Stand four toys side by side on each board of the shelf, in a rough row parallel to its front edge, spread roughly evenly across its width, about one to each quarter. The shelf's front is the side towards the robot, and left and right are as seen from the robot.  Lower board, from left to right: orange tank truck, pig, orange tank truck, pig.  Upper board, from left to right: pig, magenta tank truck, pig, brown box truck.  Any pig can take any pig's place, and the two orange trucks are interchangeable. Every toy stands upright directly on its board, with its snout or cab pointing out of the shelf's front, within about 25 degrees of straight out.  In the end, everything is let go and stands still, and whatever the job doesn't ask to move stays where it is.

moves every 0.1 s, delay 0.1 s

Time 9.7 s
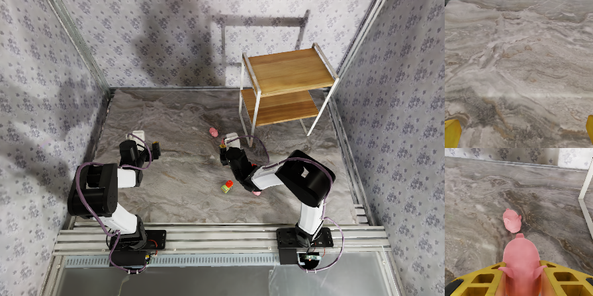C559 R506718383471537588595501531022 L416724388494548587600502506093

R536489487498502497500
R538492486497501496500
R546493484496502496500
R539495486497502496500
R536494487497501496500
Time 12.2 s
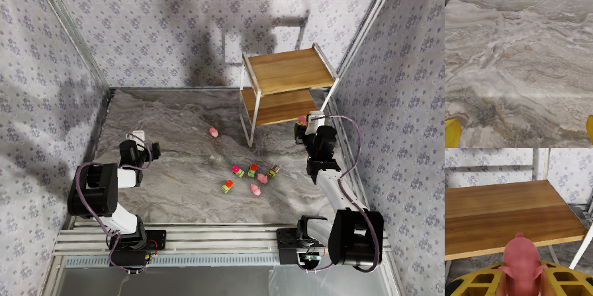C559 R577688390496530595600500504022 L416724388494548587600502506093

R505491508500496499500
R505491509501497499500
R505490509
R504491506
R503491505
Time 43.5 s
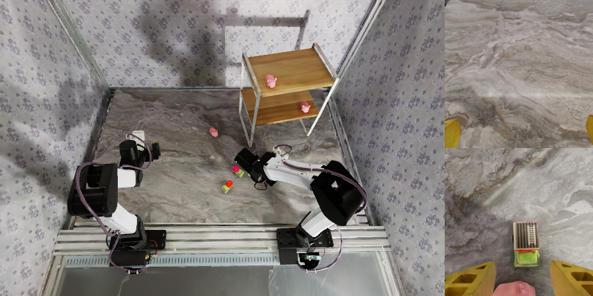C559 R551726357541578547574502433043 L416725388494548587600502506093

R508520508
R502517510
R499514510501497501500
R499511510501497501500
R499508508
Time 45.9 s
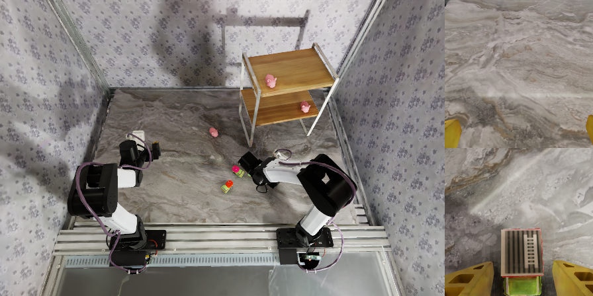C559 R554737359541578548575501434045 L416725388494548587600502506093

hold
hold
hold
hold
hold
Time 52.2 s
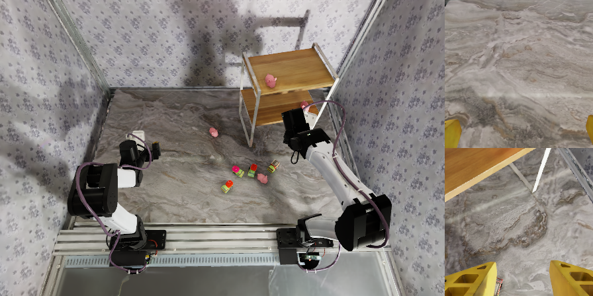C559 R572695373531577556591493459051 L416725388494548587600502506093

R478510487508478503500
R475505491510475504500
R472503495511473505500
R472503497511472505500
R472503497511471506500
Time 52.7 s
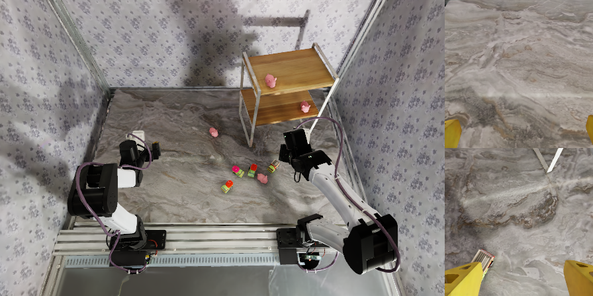C559 R569705364519577561598491481063 L416725388494548587600502506093

R472501497511470506500
R471500498511470506500
R472500498511470506500
R472500497510470506500
R472500496510470507500
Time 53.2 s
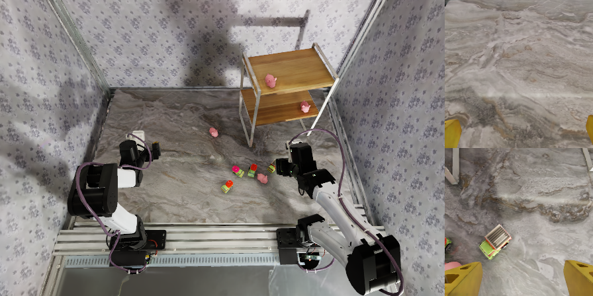C559 R564713358497575566599494512063 L416725388494548587600502506093

R471499495511469507500
R471499494511469507500
R470499493511468507500
R469499493511468508500
R469501491511468508500
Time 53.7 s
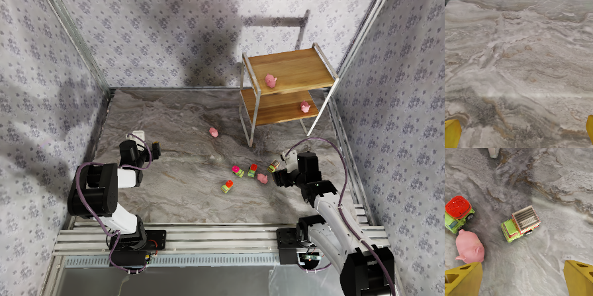C559 R559721353475574562591498540063 L416725388494548587600502506093

R468502489511468508500
R467503488511467509500
R469500490511472508500
R473498493511476508500
R478492497510483507500
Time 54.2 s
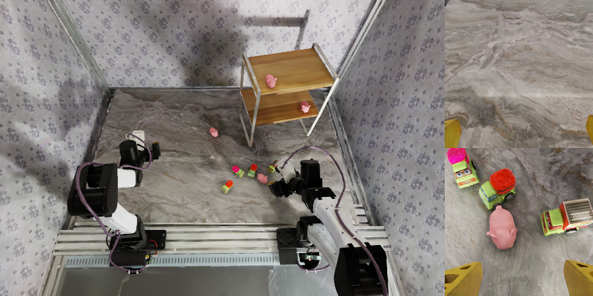C559 R553728347454571553576501565063 L416725388494548587600502506093

R483488501509488507500
R486485504509492506500
R488486504507494506500
R489487504506495505500
R490488503506495505500
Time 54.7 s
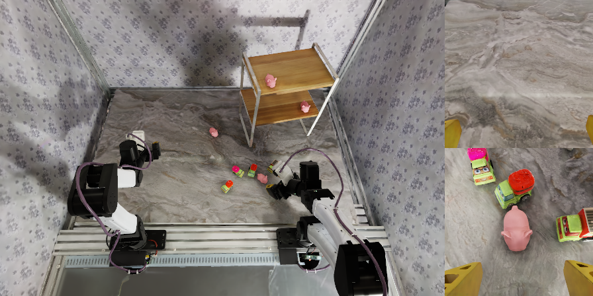C559 R551729346449569551570500571063 L416725388494548587600502506093

R490488503506495505500
R490487504506495505500
R490488503505495505500
R490488503506495506500
R489487503506495506500
R490487503506495506500
R490488503505495505500
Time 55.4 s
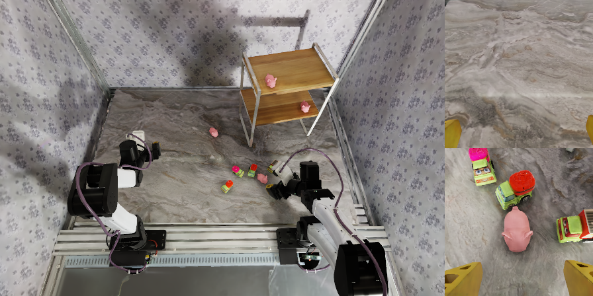C559 R550729346448569551570500572063 L416725388494548587600502506093

R490488503505495505500
R490488503505496505500
R490488503505496505500
R490488503505496505500
R491488503505496505500
R491488504505496505500
R491488504505496505500
R490488503505496505500
R490488503505496505500
R490487503506496505500
R491488504505496505500
R491489503505496505500
R487493507505496505485
R482495510505496506485
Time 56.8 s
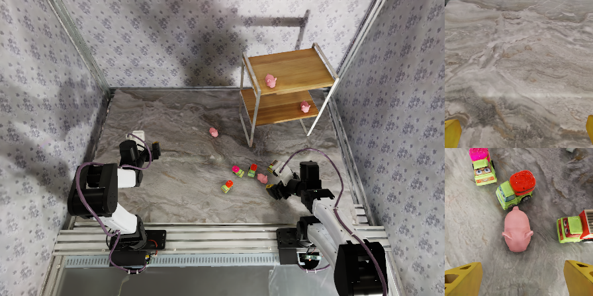C559 R550729346448569551569499572060 L416725388494548587600502506093

R479502514505496506491
R479504516505498505500
R482500518507500505500
R486496519509501505500
R488493520510501506500
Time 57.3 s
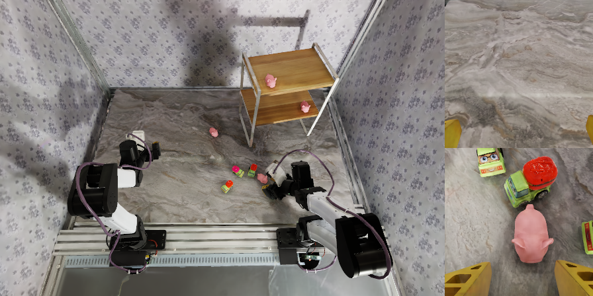C559 R546736347446571545566502575048 L416725388494548587600502506093

R490494517508501506500
R489494515507500506500
R489492513507500506500
R489493512507500505500
R490494510506500505500
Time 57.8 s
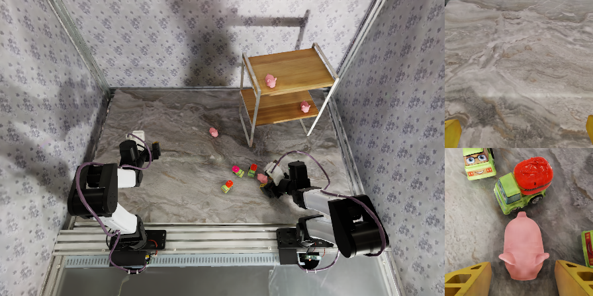C559 R545739350446569548567501574048 L416725388494548587600502506093

R491494510506500505500
R492493508505500505500
R493493505504500504500
R494494502503499504500
R494494502502499504500
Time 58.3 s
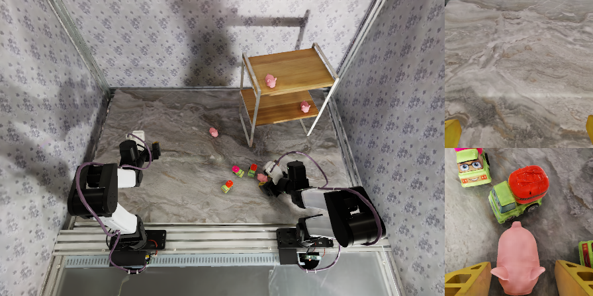C559 R544740352445567550567499574048 L416725388494548587600502506093

R494494501502499504500
R494494501501499504500
R494494501501499504500
R494494501501499504500
R494494501501499504500
R494494501501499504500
R494494501501499504500
R494494501501499504500
R494494501502499503500
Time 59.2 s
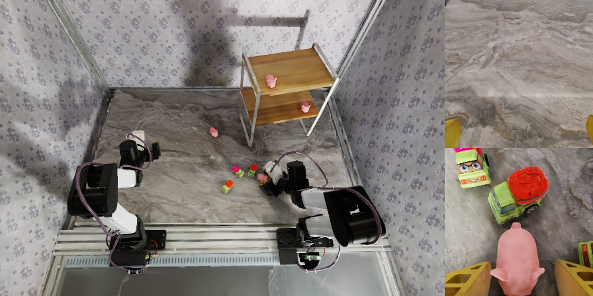C559 R544739352445567551567499574048 L416725388494548587600502506093

R495494501502499503500
R495495500502499502500
R496496500
R496496500
R497496501
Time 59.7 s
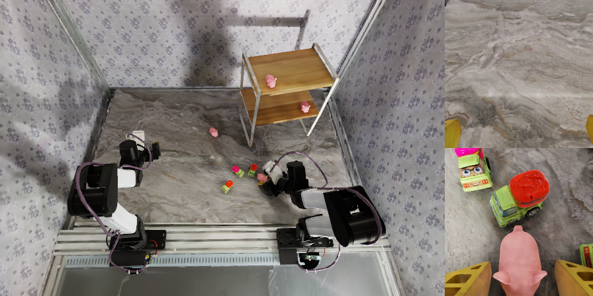C559 R543739352445566551568500574048 L416725388494548587600502506093

R497496501
R497496501
R498496500
R498497500
R498497500
R498496501
R497496501
R497496501
R498496501502498501468
R498496501502498501468
R497496501502498501483
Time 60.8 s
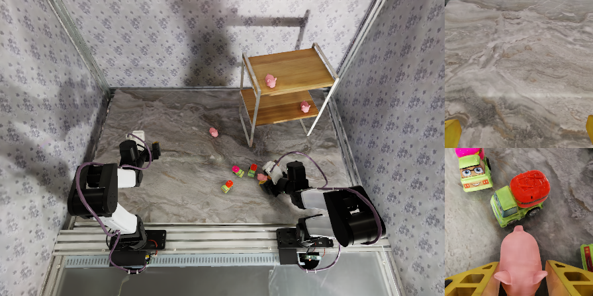C559 R543739352444566551568500574027 L416725388494548587600502506093

R497496501
R497496501
R498496501
R499487501502499501506
R500478501
R502463503
R505453505500500501500
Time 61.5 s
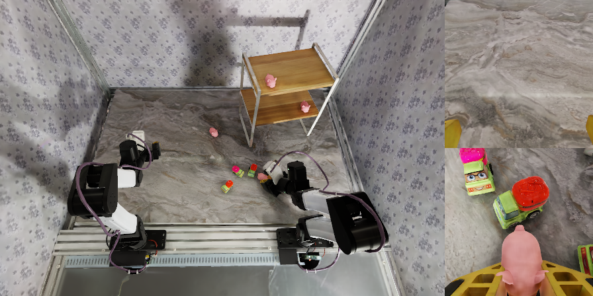C559 R543736352444564552568499574021 L416725388494548587600502506093

R511443511499503500500
R516441511497505499500
R520443511495507499500
R522444511494508499500
R522443512494510499500
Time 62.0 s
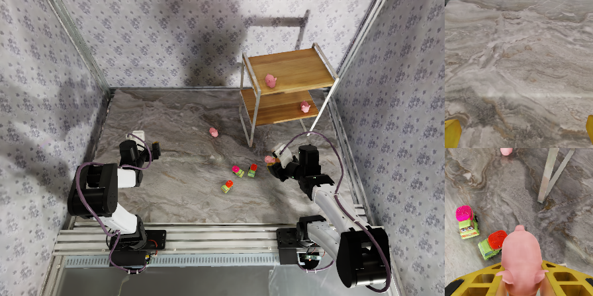C559 R548713360448561560575498567021 L416725388494548587600502506093

R522440514495511499500
R523440516496512499500
R526442517495515499500
R528443517495516499500
R528442518495517499500
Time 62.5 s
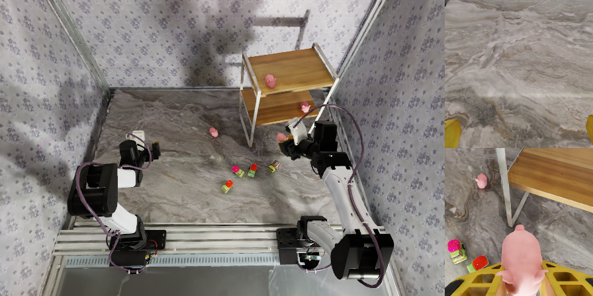C559 R556687370457561566583498556021 L416725388494548587600502506093

R529441518495518499500
R529442518495518499500
R530442517496518500500
R531442516496518500500
R530445515496517499500
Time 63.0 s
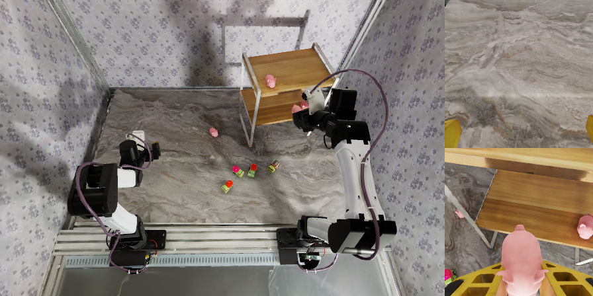C559 R565662381469561573592500539021 L416725388494548587600502506093

R528447516495515499500
R522459515495513499500
R519470515495511499500
R513487507494509499500
R509495503495507499500
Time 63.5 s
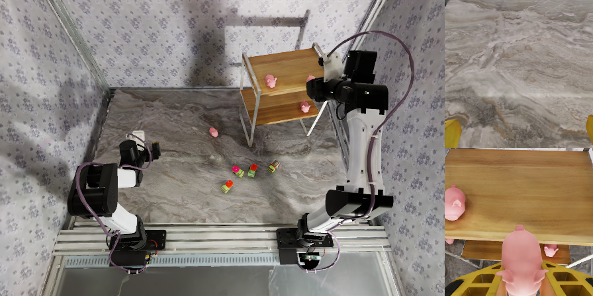C559 R572642393479561576596500526021 L416725388494548587600502506093

R507498500496506499500
R505495500498504499500
R505493500500504498500
R505494498500503498500
R505494497500503498500
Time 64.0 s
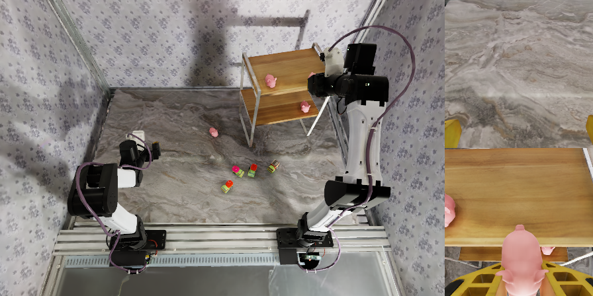C559 R573643394482564574597502523021 L416725388494548587600502506093

R504494497500502498500
R504493497501502498500
R504494497501502498500
R504494497501502498500
R504494497501502498500
R504494497501502498500
R504494497501502498500
R504494497501502498500
R504494497
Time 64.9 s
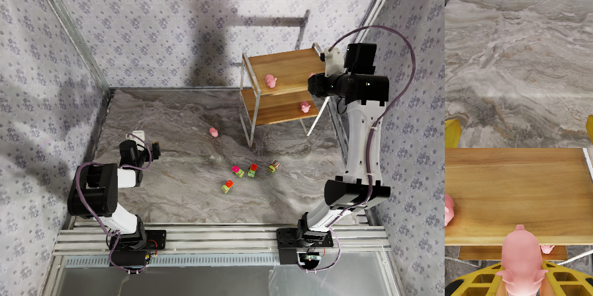C559 R574643394482565574598501522021 L416725388494548587600502506093

R503494498
R502496499
R501498499
hold
hold
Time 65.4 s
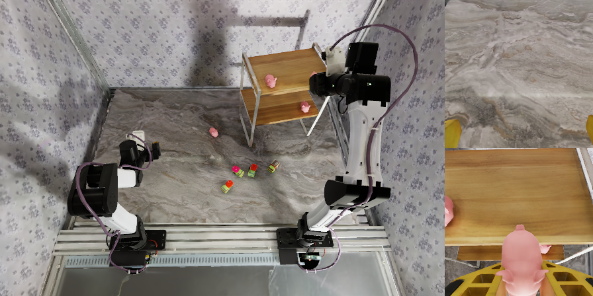C559 R574641394484564575598500521021 L416725388494548587600502506093

hold
R499501507
R497502514
R495504525
R492507532
R491508536
R491508537
R493508534
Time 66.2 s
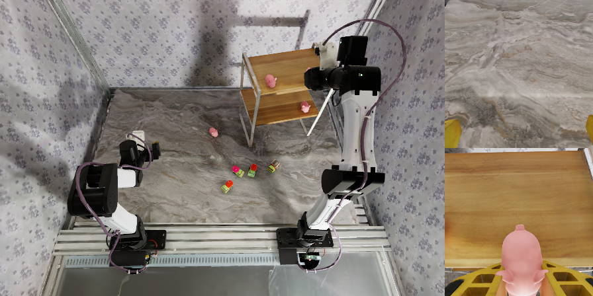C559 R572645403484567573598501521021 L416725388494548587600502506093

R494508530503501500500
R496504523504501500500
R497504518505501500500
R497506514505500500500
R497511512503500500500
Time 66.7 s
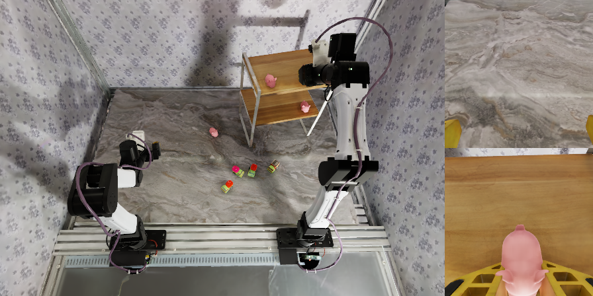C559 R571649411484567573598501521021 L416725388494548587600502506093

R497508508503500500500
R497500506506500500500
R497498505506500500500
R497497503506500501500
R497497502505500500500
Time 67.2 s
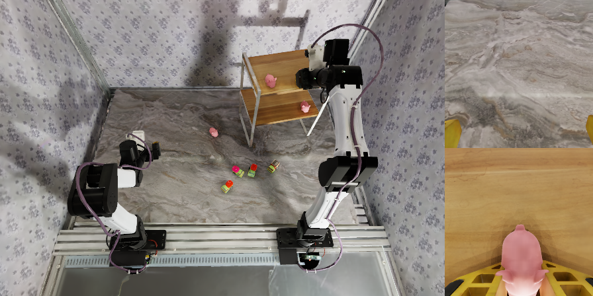C559 R571656414485568572598501520021 L416725388494548587600502506093

R497498501505500500500
R497498500504499500500
R497497499
R497497499
R497498499
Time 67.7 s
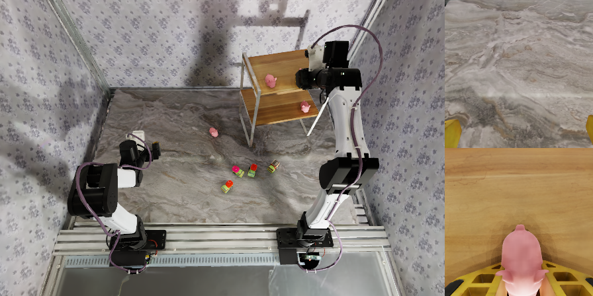C559 R571656414485566574598500520021 L416725388494548587600502506093

R497498499
R497498499
R497498499
R497498499
R497498498
R498498498
R498498498
R498498498
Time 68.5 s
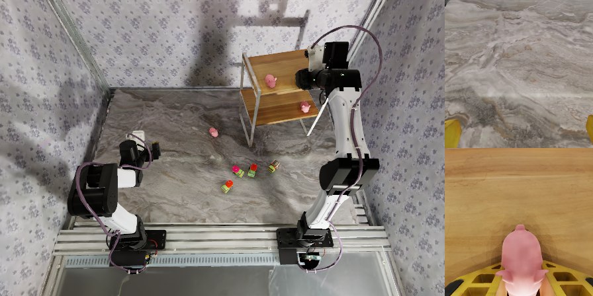C559 R571656414485565574598500520021 L416725388494548587600502506093

R498498498
R498498498
R498498498
R498498499
R499498499
R500498500
R501498500
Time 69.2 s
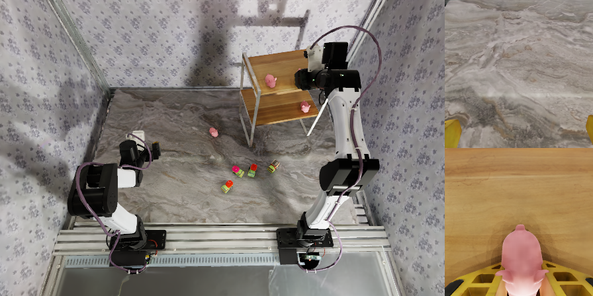C559 R570656414484565574598500521021 L416725388494548587600502506093

R501498500
R501498500
R501498500
R501498500
R501498500
R501498500
R501498500500501500518
R501498500500500500518
R500498500500500500512
hold
R501498500
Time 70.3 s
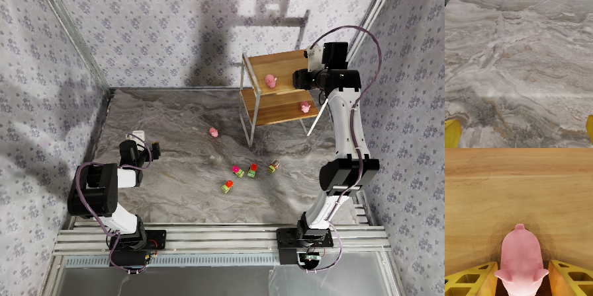C559 R570656414484565574598500521038 L416725388494548587600502506093

R501498500
R502490494
R503483489
R505474476
R506468464
R506478456
R507488453500500501500
R498511455500500501500
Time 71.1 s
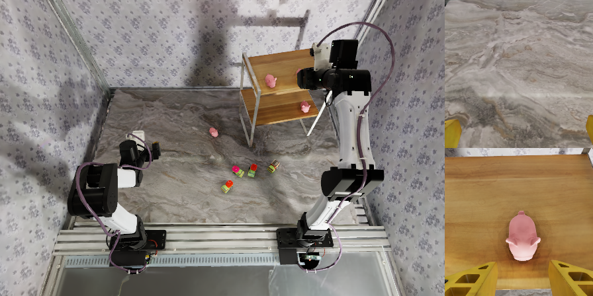C559 R571647405485563576598499519038 L416725388494548587600502506093

R490534461
R480547470500501501500
R476549477503502501500
R473548479507505501500
R476543481510507502500
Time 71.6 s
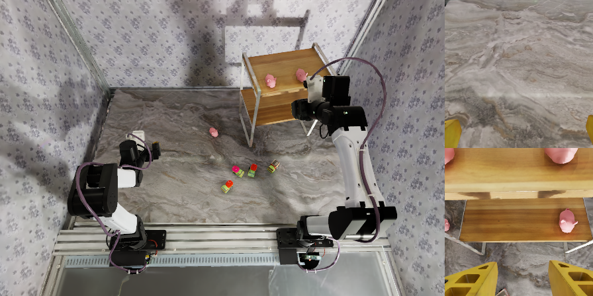C559 R565664384484567572598501521038 L416725388494548587600502506093

R478542483512509502500
R478541484513510503500
R479542485513511503500
R479542484514512503500
R479542484515513504500
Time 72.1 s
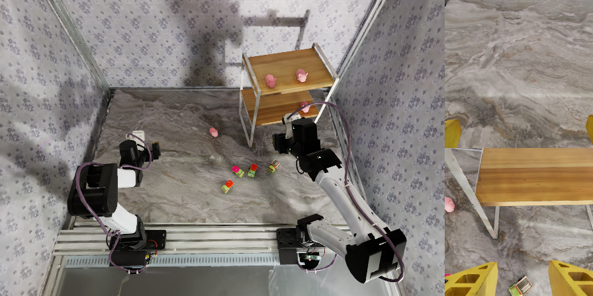C559 R552687370485562577598499519039 L416725388494548587600502506093

R479542483516513504500
R480541483516514505500
R481539482517515506500
R482537482517515506500
R482538482516516506500
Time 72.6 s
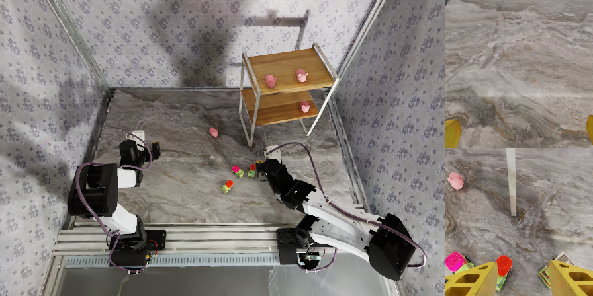C559 R540710357487552584598497517039 L416725388494548587600502506093

R486531486514515507500
R489525488513515508500
R496512494512513509500
R498506496511511508500
R504502499508509505500
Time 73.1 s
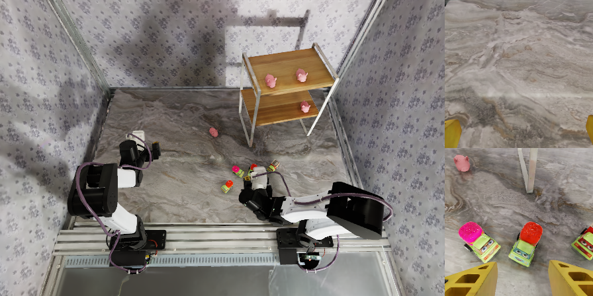C559 R531725349492543590599497510039 L416725388494548587600502506093

R507501501505508502500
R510501502503506500500
R510503501502505498500
R509504501502504496500
R509504501502504496500
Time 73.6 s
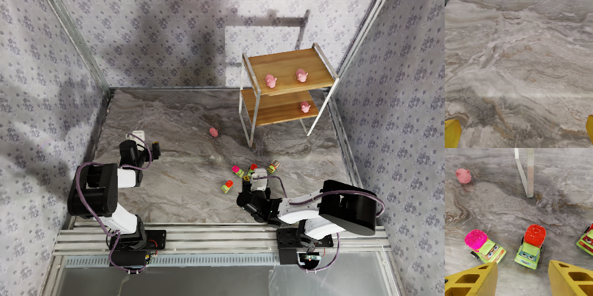C559 R530724349493539592600504506039 L416725388494548587600502506093

R509505500502504495500
R509505500501504495500
R509506500501503495500
R509505500501503495500
R509505500501503495500
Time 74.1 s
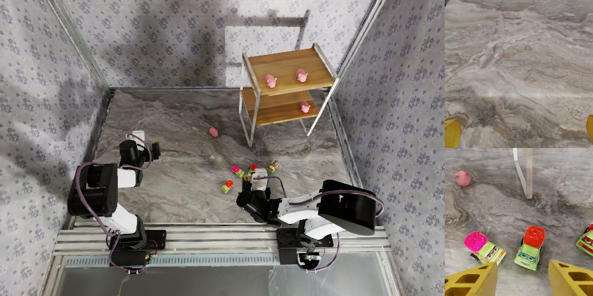C559 R530724349493538592600505505039 L416725388494548587600502506093

R509506500501503495500
R509506500501503495500
R509505500501503495500
R509506500501503494500
R510506500501503494500
R510506500501503494500
R510506500501503494500
R509506500501503494500
R510506500501503494500
R508505499500502495500
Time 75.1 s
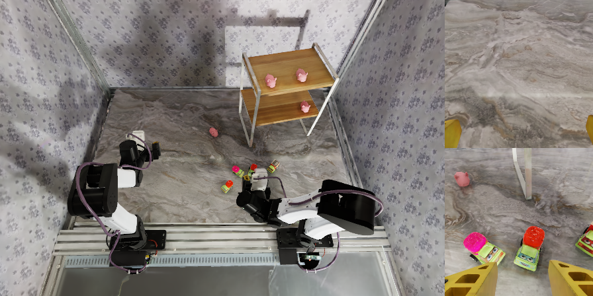C559 R530724349494538592600504505039 L416725388494548587600502506093

R508504499500502496500
R507504499500502496500
R507505499500502496500
R507504499500502496500
R508510504500503495511
R508516508500504495511
R507524514500506495506
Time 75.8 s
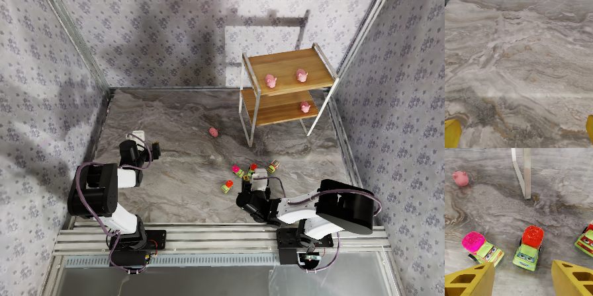C559 R530725350495538592600503504046 L416725388494548587600502506093

R506524517501507497500
R504518515501505498500
R499511515502503500500
R496507515
R495508514
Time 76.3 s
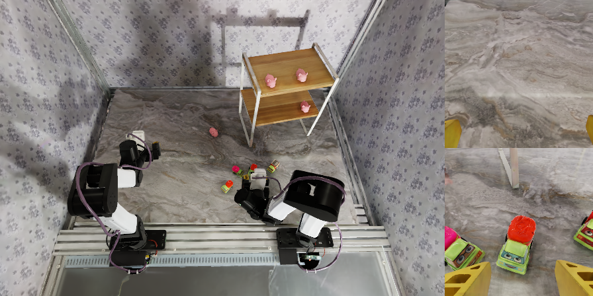C559 R533734354503539592600500497049 L416725388494548587600502506093

R494507512
R492506511
R492505512
R492505512
R493505512
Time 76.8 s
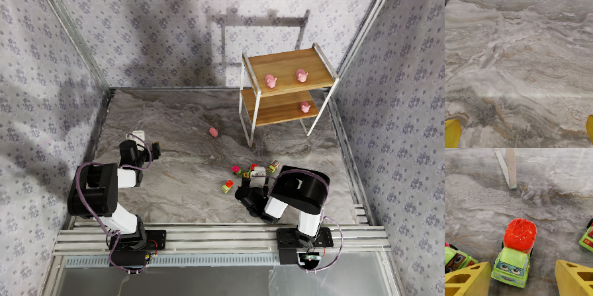C559 R533736358504537593600501495049 L416725388494548587600502506093

R493505510
R494505507
R494504504
R494504504
R495504503
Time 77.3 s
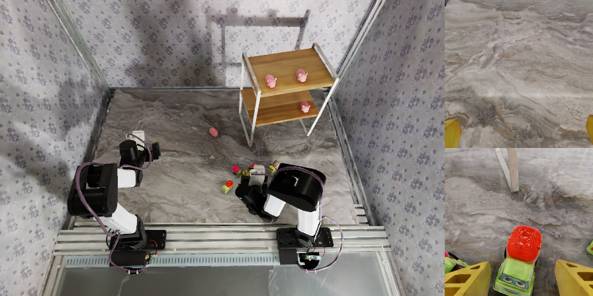C559 R533736360504537593600502495049 L416725388494548587600502506093

R495505503499499498500
R496505503499499498500
R496505503498499498500
R496504503499499498500
R496504503499499498500
R497504502498499497500
R497504502498499497500
R497504502498499497500
R497505502498499497500
R497505502498499497500
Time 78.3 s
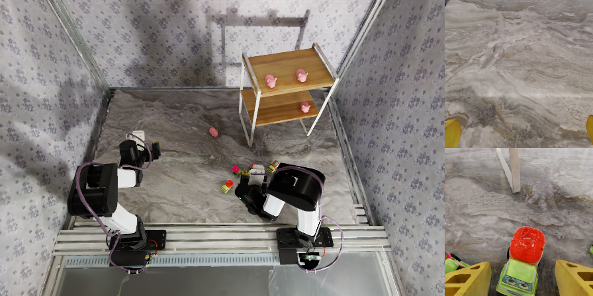C559 R532736360503537593600502495049 L416725388494548587600502506093

R498505501498499497500
R500506500498499497500
R500506500498499497500
R500506500498499497500
R500506500498499497500
R500506500498499497500
R500506501498499497500
R500504501498499497500
